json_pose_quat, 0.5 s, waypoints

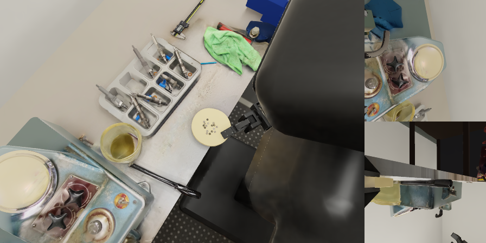R 109 -75 12, 57 82 0, 0 0 100, 14. L 256 432 316, 77 -31 -56, -38 -93 -1, 107. Camera 164 143 726, 13 -26 -96, -88 -47 0
{"right": {"position": [0.109, -0.075, 0.012], "rotation": [0.209, 0.212, 0.676, 0.674], "gripper": 0.014}, "left": {"position": [0.256, 0.432, 0.316], "rotation": [0.085, 0.867, -0.174, 0.459], "gripper": 0.107}}

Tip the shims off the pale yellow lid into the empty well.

{"right": {"position": [0.116, -0.077, 0.033], "gripper": 0.000}}
